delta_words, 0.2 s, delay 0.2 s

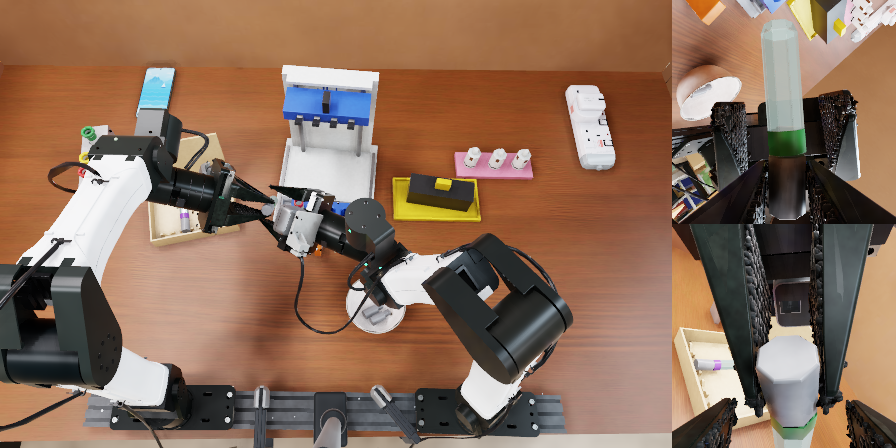R -107 702 352, -89 6 45, 35 -54 77, 50. L -117 675 336, 86 50 2, 34 -61 71, 16. Camera 886, 0 91 41, 100 0 0

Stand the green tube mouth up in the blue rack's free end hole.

R down 1 tipaway 0 close 42 L right 0 tipaway 0 close 16
